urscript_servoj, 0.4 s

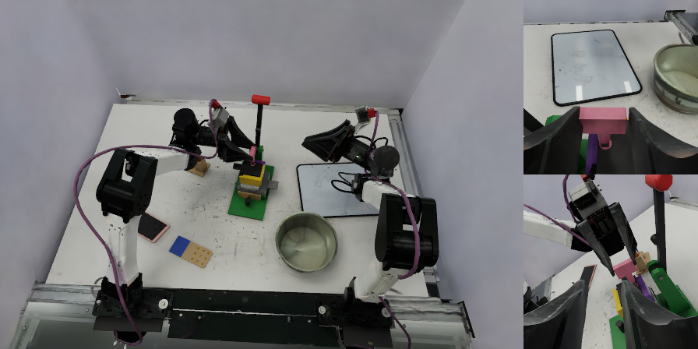R joints -5 97 48 79 -66 60, 378 -165 279, 41 89 21, 82 -26 -52, 27. L joints -18 125 79 56 81 -14, 405 -4 192, -15 -99 4, -99 16 6, 39. Camera -152 -48 935, 54 1 -84, 3 -100 1
servoj([-0.0837, 1.6985, 0.8454, 1.3870, -1.1546, 1.0536]) # right
rq_move(179) # right
servoj([-0.3153, 2.1831, 1.3779, 0.9780, 1.4106, -0.2438]) # left
rq_move(144) # left

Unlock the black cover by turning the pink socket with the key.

rq_move(177) # right
servoj([-0.3154, 2.1822, 1.3677, 1.0012, 1.4005, -0.2688]) # left
rq_move(153) # left
